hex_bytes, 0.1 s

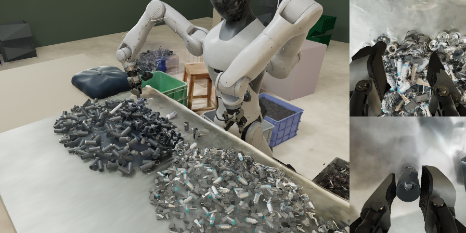R -222 723 1556, 28 94 -21, -59 -1 -81, 27. L 255 625 991, 21 94 27, 80 0 -60, 42. Camera 761, 0 49 87, 100 0 0

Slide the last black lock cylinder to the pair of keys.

87F7EE824842807757FFF800800800800800800A5F
